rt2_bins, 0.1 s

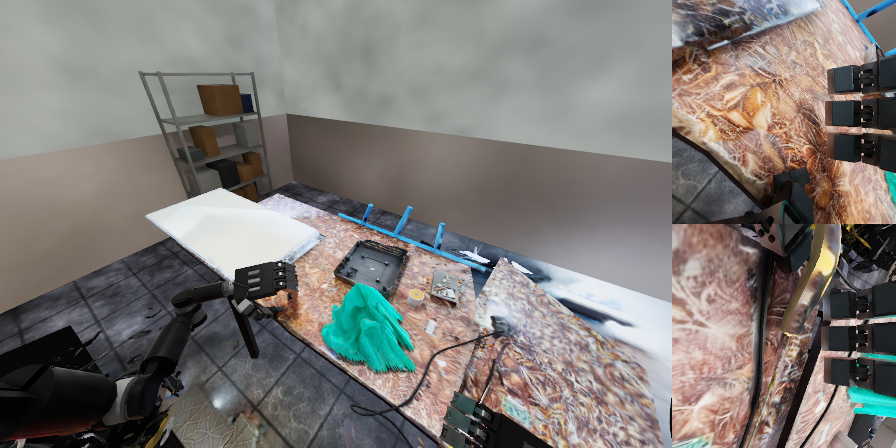R 164 -270 2, 32 4 -95, -90 -31 -32, 43, tips -112 -63 132, -109 -112 134, -85 -132 134, -61 -149 126. L 536 181 20, 28 -14 -95, 70 -65 30, 46, tips -111 65 131, -111 116 134, -87 135 133, -63 154 127. Base. Camera 34 1 679, 83 0 -55, 0 -100 0

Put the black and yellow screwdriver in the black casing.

0 128 128 128 128 128 128 161 128 128 128 128 128 128 128 128 128 128 128 128 126 128 129 129 129 126 153 128 128 128 128 128 128 128 128 128 128 128 128 128 128 128
